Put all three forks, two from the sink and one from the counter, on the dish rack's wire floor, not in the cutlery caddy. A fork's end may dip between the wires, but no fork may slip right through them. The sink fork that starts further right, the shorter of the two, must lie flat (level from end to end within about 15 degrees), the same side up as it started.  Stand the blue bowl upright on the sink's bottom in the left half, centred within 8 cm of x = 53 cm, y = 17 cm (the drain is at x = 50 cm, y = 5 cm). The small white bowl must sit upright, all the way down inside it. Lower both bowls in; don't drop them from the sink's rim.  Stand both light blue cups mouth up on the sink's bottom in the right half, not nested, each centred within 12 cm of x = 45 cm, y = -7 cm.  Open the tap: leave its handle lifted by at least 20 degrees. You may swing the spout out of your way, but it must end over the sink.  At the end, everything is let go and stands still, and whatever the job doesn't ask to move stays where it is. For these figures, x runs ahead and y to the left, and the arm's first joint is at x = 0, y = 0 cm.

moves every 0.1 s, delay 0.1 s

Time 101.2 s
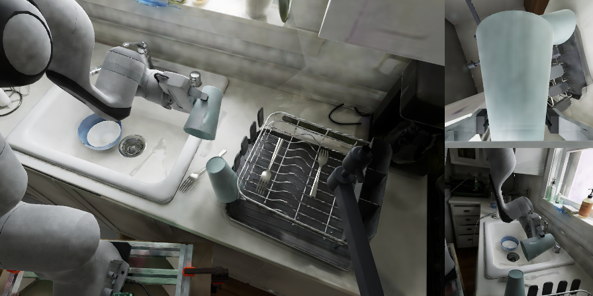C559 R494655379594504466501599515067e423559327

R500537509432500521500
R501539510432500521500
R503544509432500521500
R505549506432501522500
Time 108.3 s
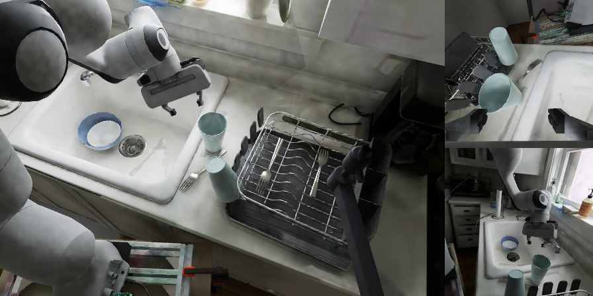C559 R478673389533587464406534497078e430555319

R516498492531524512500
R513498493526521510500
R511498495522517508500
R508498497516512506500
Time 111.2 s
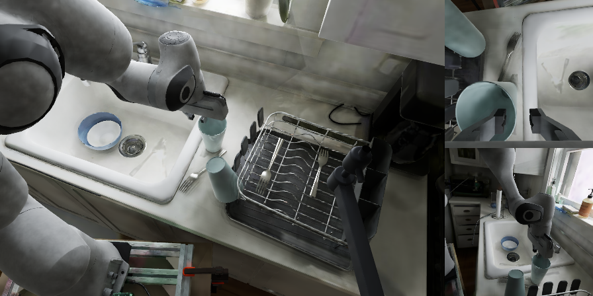C559 R484682385511599496407511536029e435553312

R506522500
R506514501
R506509502499499497500
R506507502499499497500
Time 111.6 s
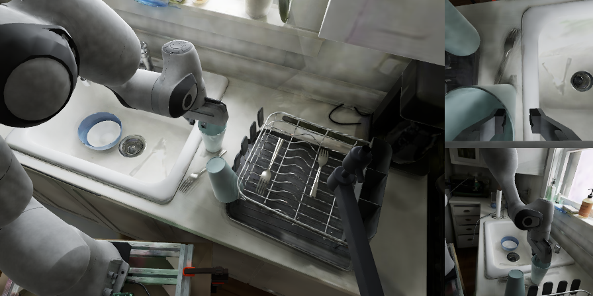C559 R484686384510599496407511536029e436555315

R506507502498499497500
R505507501498499497500
R505507502
R503506503
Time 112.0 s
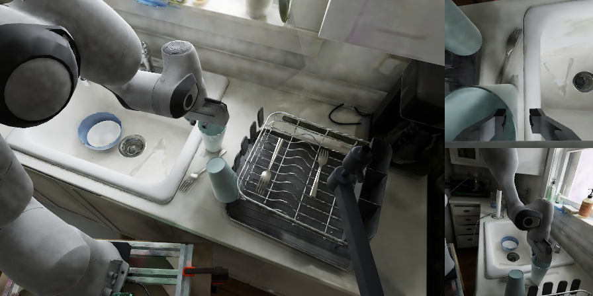C559 R485686384512599495407513535029e437555315

R502504504
R501502504
R500500503
R500499502
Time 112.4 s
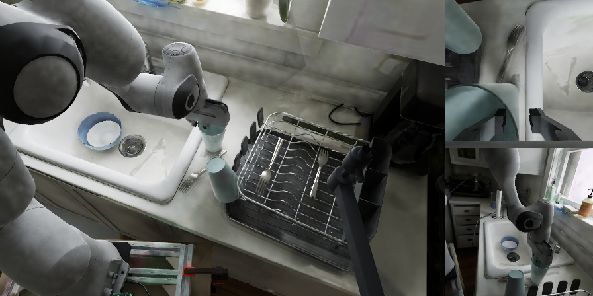C559 R486688385513599495407514535029e437556317

hold
R500498499
R499499498
R499499498
R499499498
R499499498
R499499498
R499499498
R499499498
R499499498
R499499498
R499499499
hold
R499499499500500500495
R499499499500500500495
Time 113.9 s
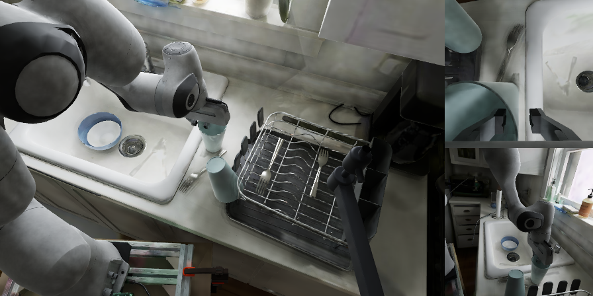C559 R486688385513599494407514535028e437556317

R499499499500500500493
R499499499500500500493
R499499499500500500493
R499499499500500500495
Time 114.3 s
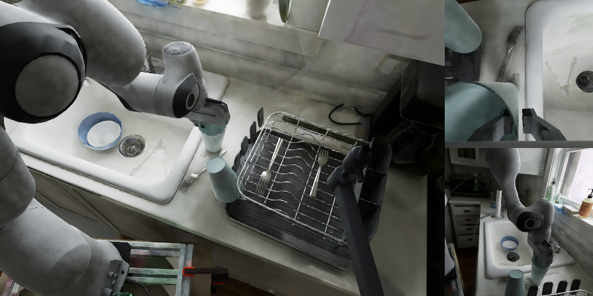C559 R486688385513599494407514535014e437556317

R499499499500500500494
R499499499500500500495
hold
hold
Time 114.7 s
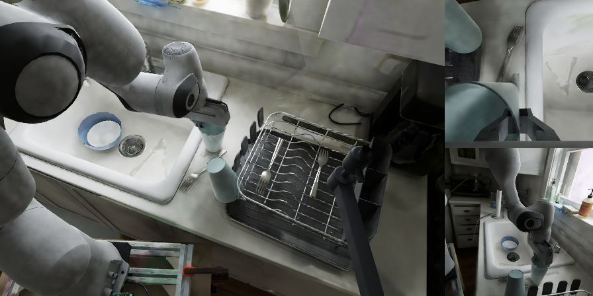C559 R486688385513599494407514535003e437556317

hold
R499498500501500500506
R500499500
hold
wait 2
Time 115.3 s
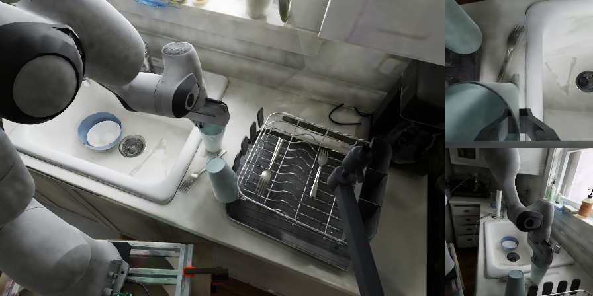C559 R485688385513599494407514535003e437555316

hold
R498488501
R496475502
R490462502500500501500
R483453501
R467459500500501504500
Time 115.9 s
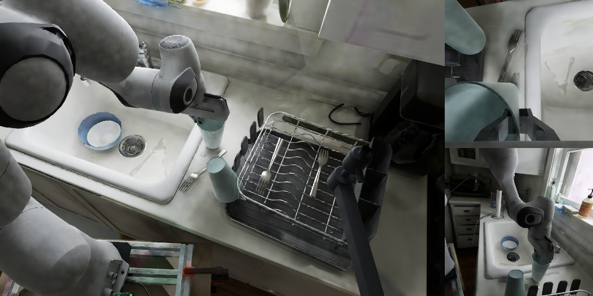C559 R484680386514599494407515534003e434553312

R452470498501501507500
R429484496501501510500
R413495495501500512500
R403500494501500512500
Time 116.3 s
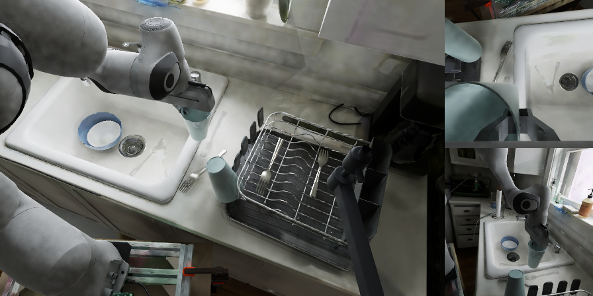C559 R468672386508600496407509535003e426549304

R400502494501501512500
R410511494501501510500
R421519495501501508500
R441538498501502504500
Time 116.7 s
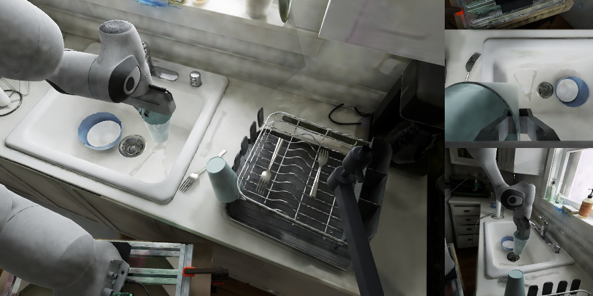C559 R439675385499600496406501534003e420548301

R455554501
R470577504500502499500
R481596507498501496500
R488606510497501494500
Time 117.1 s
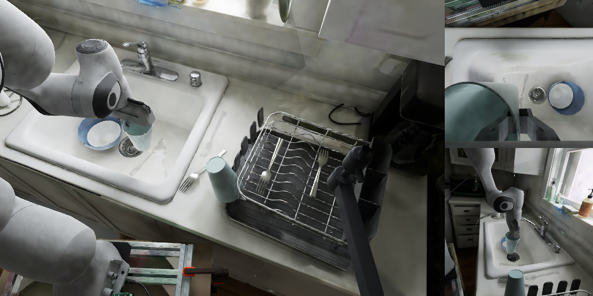C559 R428689383502600498406503535003e420552311

R492611511497501494500
R496600515497501494500
R499589518497500493500
R501570519498499493500
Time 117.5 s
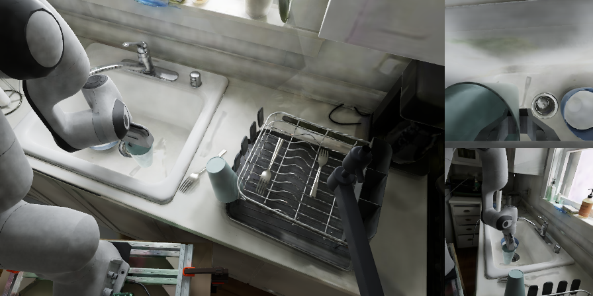C559 R424713381506600496407507536003e421563333

R503555518499499494500
R504540516500499495500
R506531513500499497500
R507525512
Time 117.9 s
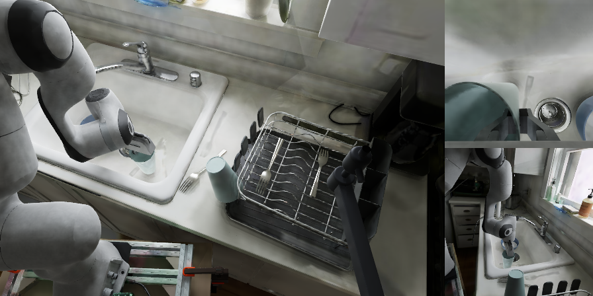C559 R423728383511599494407512536003e415575346

R507523510
R506520510
R506518509
R505515509
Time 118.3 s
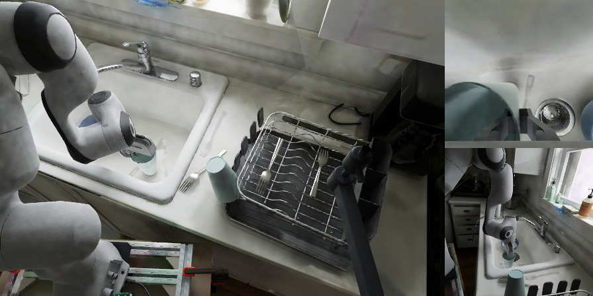C559 R424730384511599494407512536003e415578348

R505514509
R505513509
R505513508
R504512507
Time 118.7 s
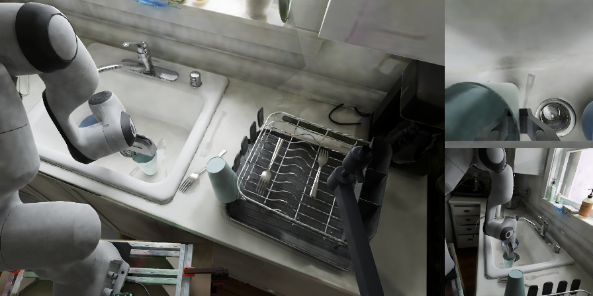C559 R424732385511599494407513536003e415579349

R503510505
R501506503
R500502501
hold
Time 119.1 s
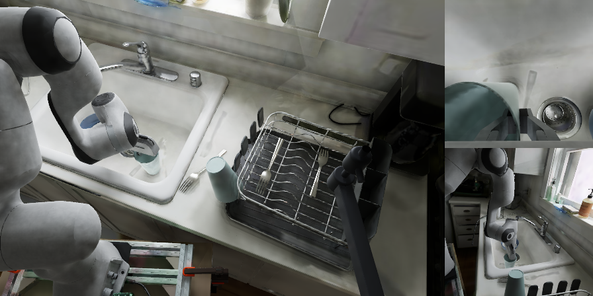C559 R425735386512599495407513535003e415582351

R500498498
R500498498
R500498498
R500498498
R500498498
R500498498
R500498498
R500498498500500500540
R500498498500500500540
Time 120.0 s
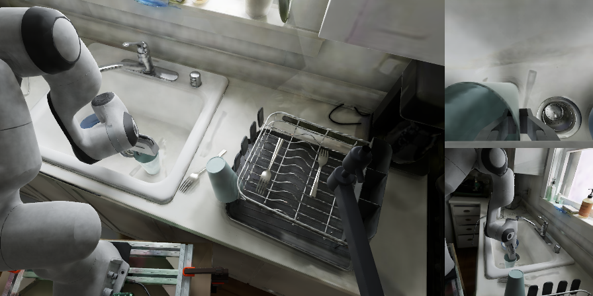C559 R425734386512599495407513535009e414582351

R500498498500500500540
R500498498500500500540
R499498498500500500527
R499498499500500500510
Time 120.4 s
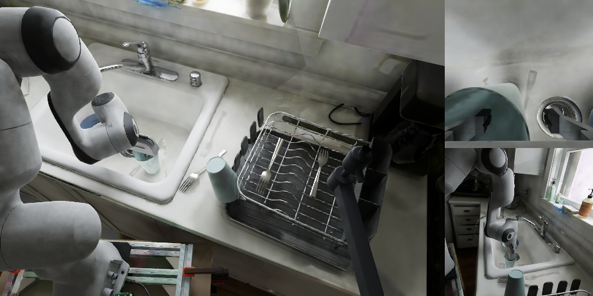C559 R425735386512599495407514535073e414582351

R499498499
R499498500
R499498500
R500498500
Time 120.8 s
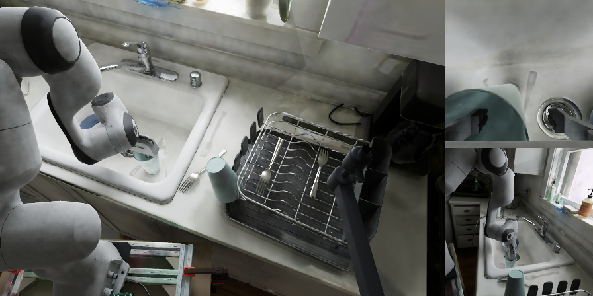C559 R425734386512599494407514535077e414581351

R500498500
R500498500
hold
R498487501
R497475501
R498452501500500498500
R499433499499501496500
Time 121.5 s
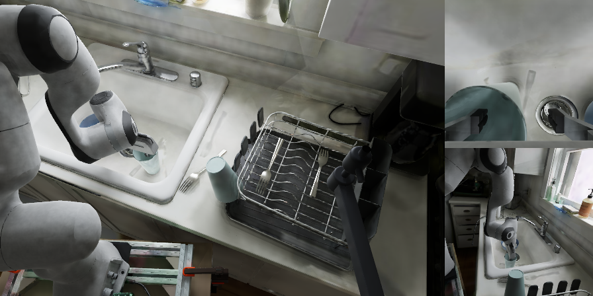C559 R425731386512599496407513535077e414578348

R505414496498501492500
R510403492497500488500
R516407486492497486500
R520415481486495485500
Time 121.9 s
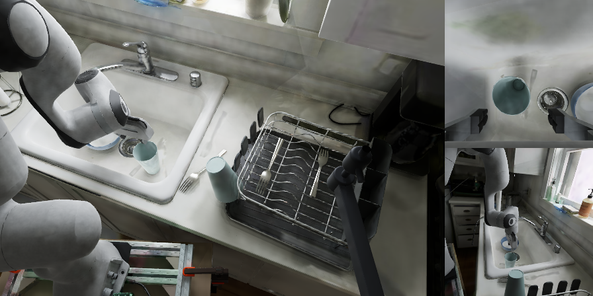C559 R427705387523597492409525534077e414562331

R524433477477491486500
R529447476470486487500
R532462477465484488500
R532471482462482488500
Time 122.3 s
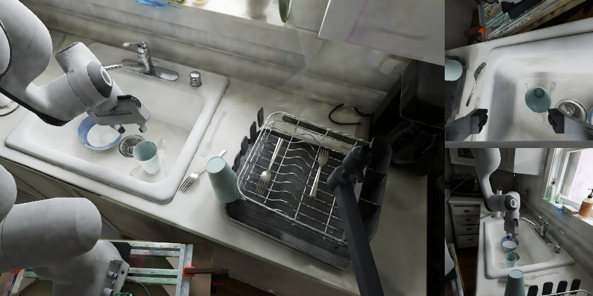C559 R436686377539587471412545516077e415552315

R531479486460482488500
R529483488459482488500
R528489490457482489500
R528494491456482489500
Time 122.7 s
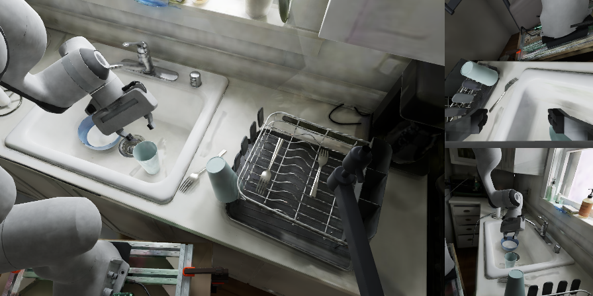C559 R445677369554569451418555486077e415552315

R527497491455482489500
R527499491455483490500
R527499490455484490500
R527498490455484490500
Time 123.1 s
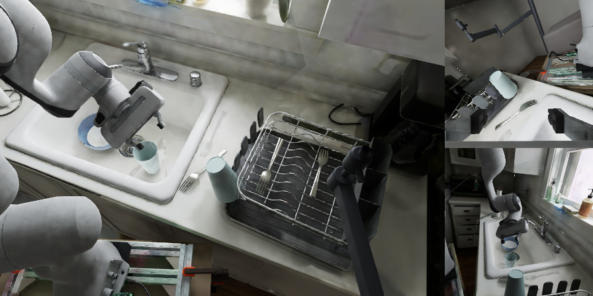C559 R456673362572533440432549445077e412557325

R528498489455485490500
R529498487455485489500
R532500484456486490500
R534502480457487490500
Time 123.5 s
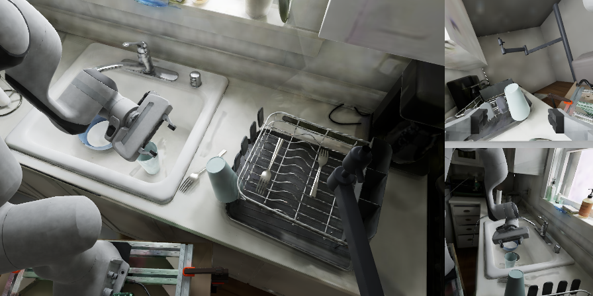C559 R465670358583504444446531422077e410562332

R539507477463489492500
R544511476468492493500
R545516477477496495500
R545519479484499497500
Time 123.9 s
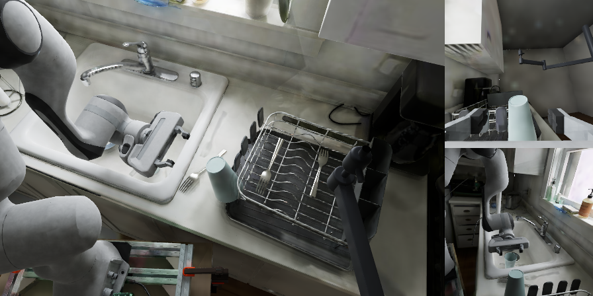C559 R478670350589478460461506408077e410569340

R537520485490501499500
R529519489494502500500
R517516494496502500500
R508513499497502500500
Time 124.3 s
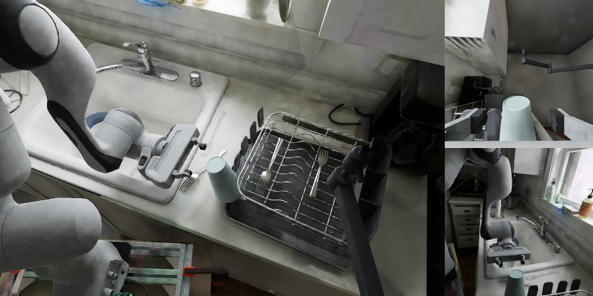C559 R488673345589474462461500408077e413572344

R503511502497501500500
R502510503497501500500
R502510503
R502510503
R502510503
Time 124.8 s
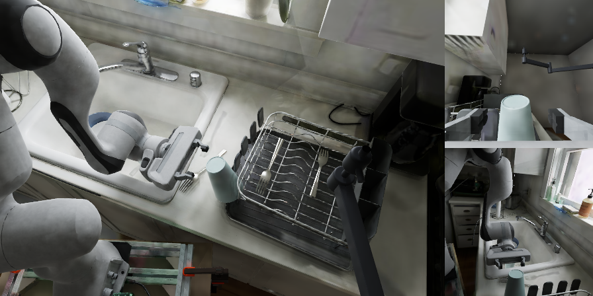C559 R488674344589474462461500408077e413574345

R502508503
R501506503
R501503502
hold
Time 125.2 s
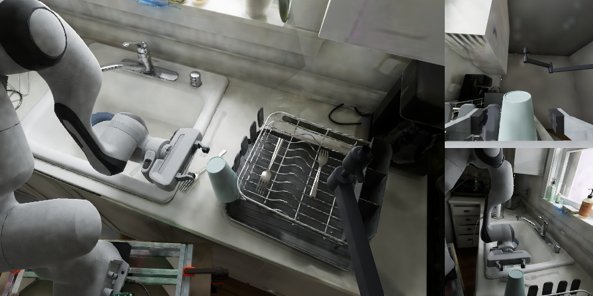C559 R489676345589473463461498408077e413576347

R499497500
R498496499
R498496499
R498496498
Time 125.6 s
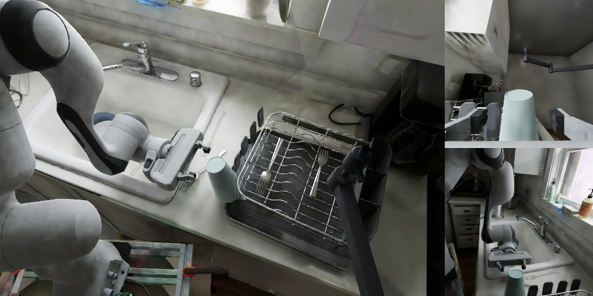C559 R489677345589473462460498408077e414577348

R507498494
R517499489501502500500
R525502486
R532504484
R532506486
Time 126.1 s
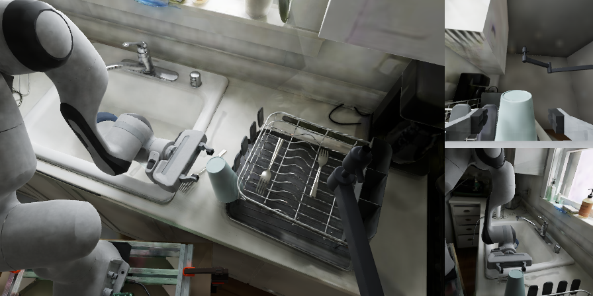C559 R494676343587473459457498410077e416577348

R529508488
R520508492
R512507496501497499500
R506506500501496499500
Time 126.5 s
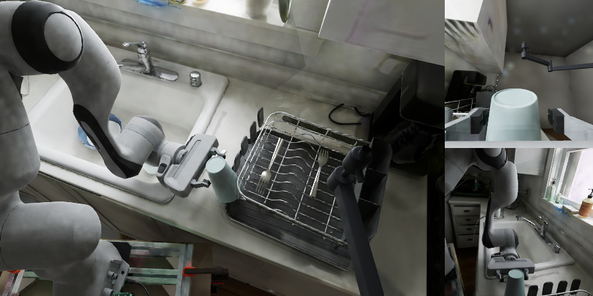C559 R500677339587473458455497411077e420577348

R504506501501496499500
R504505502501496499500
R504505502501496499500
R504505501500497499500
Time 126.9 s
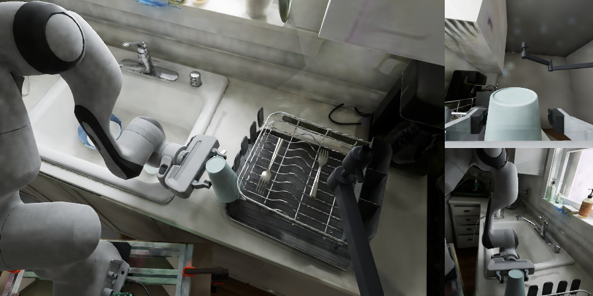C559 R500677339587473459457498410077e420578348

R503503501
R502501501
hold
R499499502
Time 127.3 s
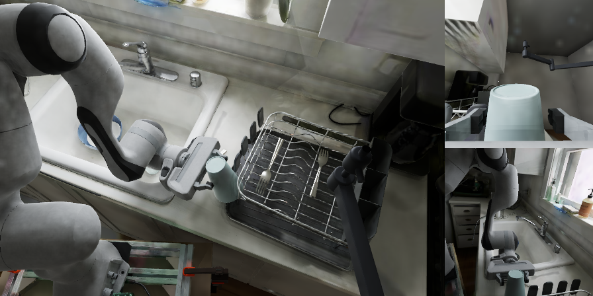C559 R501678339588472460458498409077e420579349

R499499501
hold
hold
hold
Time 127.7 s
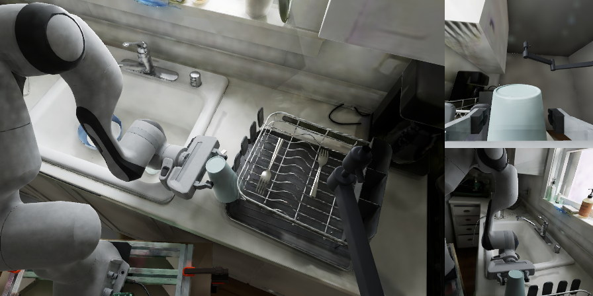C559 R501678340588472461459498409077e419579350

R500499499500500500495
R499499499500500500495
R499500499500500500493
R499500499500500500493
R499500499500500500495
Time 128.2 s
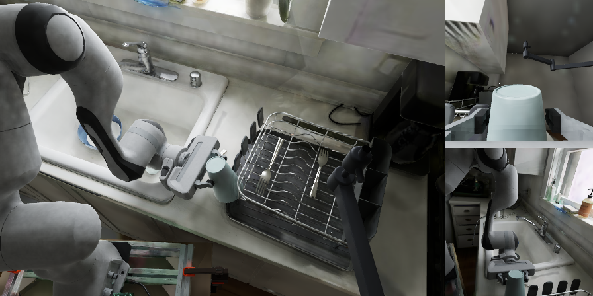C559 R501678340588472461459498409066e419579350

R499500499500500500493
R499500499500500500495
R499500499500500500495
R499500499500500500506
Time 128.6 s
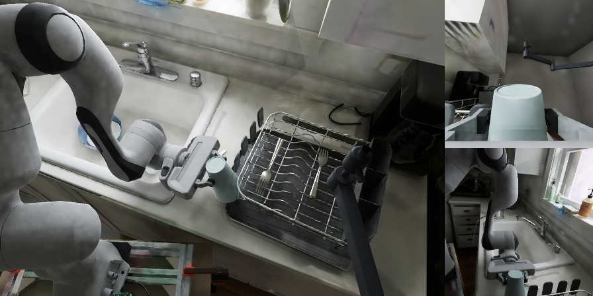C559 R501678340588472461459498409065e420577348

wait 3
R499488499503501507500
R498477498506501513500
R497462499508501519500
R495449498510501523500
R493440497510501522500
R492438496509501520500
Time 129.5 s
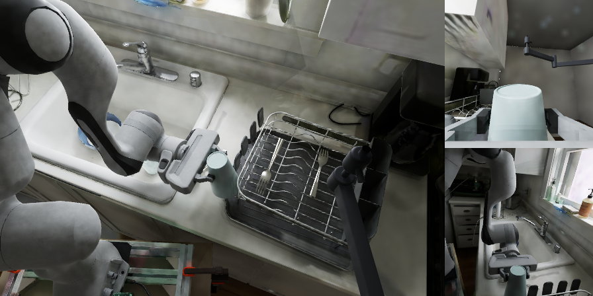C559 R501669341590487459458498409065e421565335

R490440496507500515500
R489443497505499511500
R487453500507499505500
R486461503510498500500
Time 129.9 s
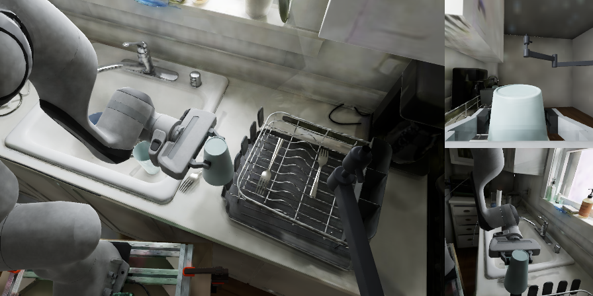C559 R499654342590501457457500410065e423551312

R481475512521498494500
R477486521531497489500
R472495530546498484500
R469501536557500481500
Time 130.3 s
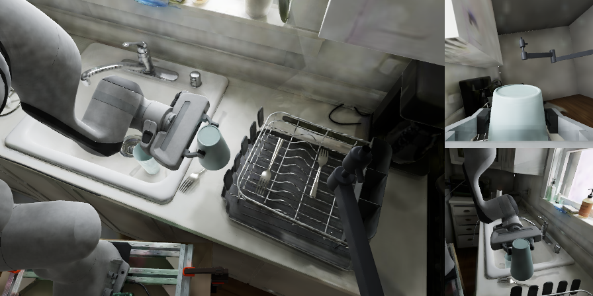C559 R495649346592504461462524411065e423548303

R475506542563502479500
R483512546566503478500
R496520546567505477500
R506527545567507476500
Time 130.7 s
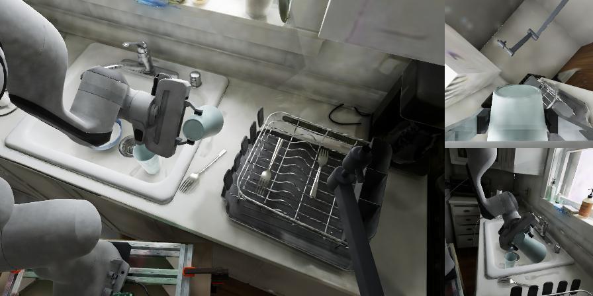C559 R487650359595507468478586454065e420550309

R511531545567509476500
R513533546567509476500
R515535544568509476500
R516536541568509476500
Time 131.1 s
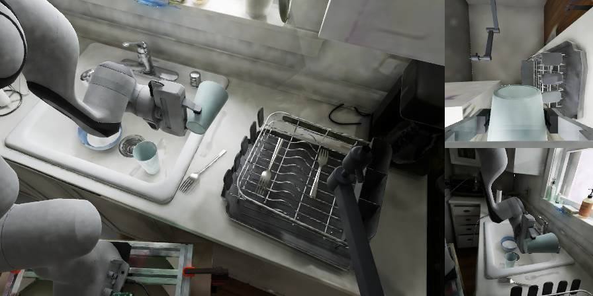C559 R489659371595507469501597523065e418556323

R516541534568509477500
R516543527566509477500
R513534519548508484500
R512537512546507484500
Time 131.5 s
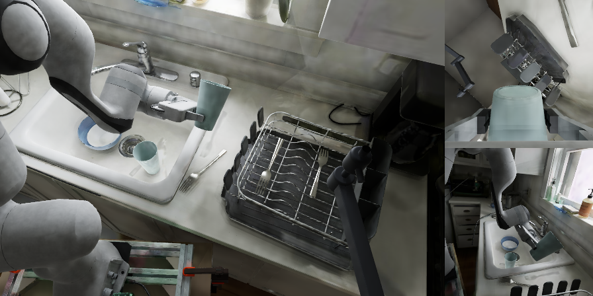C559 R492669378595506469520565573065e417564335

R511541507549507484500
R510549504548507485500
R510556502543507486500
R509555503528506490500
